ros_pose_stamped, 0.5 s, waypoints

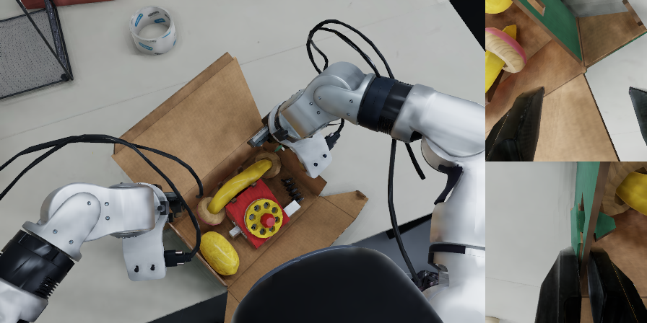R 344 -101 63, 31 13 -94, -38 92 0, 5. L 275 110 98, 24 -9 -97, 31 95 -1, 54. Camera 94 45 674, 34 -13 -93, -36 -93 0
right_pose: {position: {x: 0.3442, y: -0.1014, z: 0.0633}, orientation: {x: -0.193, y: 0.966, z: 0.033, w: 0.169}}
right_gripper: {position: 0.0050}
left_pose: {position: {x: 0.2751, y: 0.1100, z: 0.0976}, orientation: {x: 0.157, y: 0.979, z: -0.026, w: 0.126}}
left_gripper: {position: 0.0543}

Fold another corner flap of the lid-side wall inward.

right_pose: {position: {x: 0.3457, y: -0.1034, z: 0.0633}, orientation: {x: -0.193, y: 0.966, z: 0.030, w: 0.171}}
right_gripper: {position: 0.0000}
left_pose: {position: {x: 0.2714, y: 0.1109, z: 0.0755}, orientation: {x: 0.156, y: 0.979, z: -0.023, w: 0.128}}
left_gripper: {position: 0.0541}
